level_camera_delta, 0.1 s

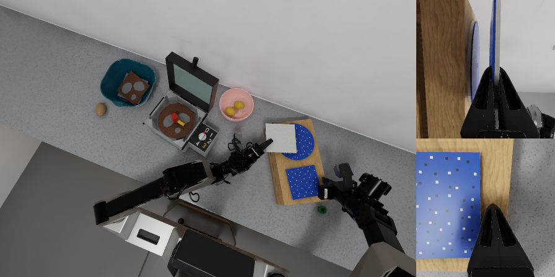R 432 794 38, -7 86 50, 99 0 15, 0. L 237 785 182, 81 1 58, 1 -100 1, 6. Camera 907, 0 97 24, 100 0 0

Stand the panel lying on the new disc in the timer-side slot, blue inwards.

L500498500500500499494
